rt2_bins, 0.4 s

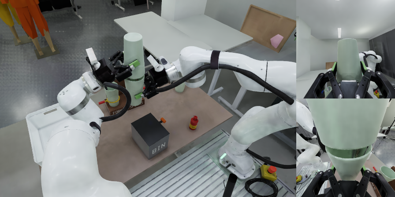R 366 68 403, 20 94 -29, 98 -21 0, 77. L 361 48 589, -20 -88 43, -98 22 0, 79. Camera -182 337 982, 59 -38 -72, -54 -84 1

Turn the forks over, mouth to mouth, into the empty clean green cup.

0 128 128 128 128 128 128 142 128 129 144 128 128 128 137
